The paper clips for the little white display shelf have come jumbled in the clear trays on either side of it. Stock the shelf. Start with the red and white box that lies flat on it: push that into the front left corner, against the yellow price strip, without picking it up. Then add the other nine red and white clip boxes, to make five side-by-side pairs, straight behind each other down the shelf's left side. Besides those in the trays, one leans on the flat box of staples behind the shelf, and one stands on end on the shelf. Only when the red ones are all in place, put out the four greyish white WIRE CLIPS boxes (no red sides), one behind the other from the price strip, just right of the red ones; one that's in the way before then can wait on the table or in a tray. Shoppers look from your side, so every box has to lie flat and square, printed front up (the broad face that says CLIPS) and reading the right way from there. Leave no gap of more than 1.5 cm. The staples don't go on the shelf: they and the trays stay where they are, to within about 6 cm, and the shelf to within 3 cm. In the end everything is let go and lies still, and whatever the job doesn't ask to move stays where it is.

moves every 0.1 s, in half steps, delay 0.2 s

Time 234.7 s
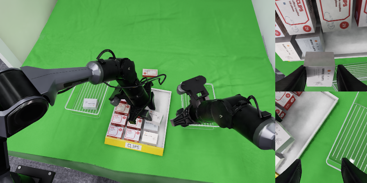C559 R542643312485590541593500536050 L512654315536591481539504592037

R553512509491528498500 L505506525508484507490
R535512503491518498500 L502504518505490505490
R529510500494514499500 L501502516505492503490
R528510498494514499500 L503502514505492503490
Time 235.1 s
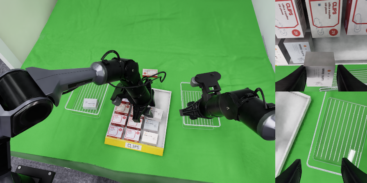C559 R552644316493591540599500517050 L513656319533594488529502596037

R528510498494514499500 L503502514505492503490
R526508499494512499500 L503502514504492501490
R524508499493510497500 L503500514504494501490
R522508499493510497500 L503500514504494501490
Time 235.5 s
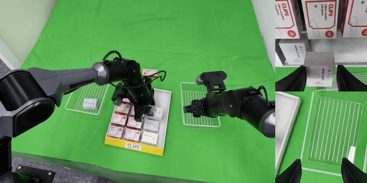C559 R555644316495592539599501511050 L513656320532594490527501596037

R522510497494512499500 L502500512505494503490
R520510496494510499500 L502500510504494501490
R513508495494506499500 L500500508
R509508494496502499500 L500500508
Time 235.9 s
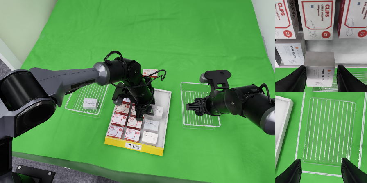C559 R557645317497592539600501505050 L514657321531595492524500597037

R507506494 L499500506
R505508493 L499500504
R505508493 L499500504
R505506493
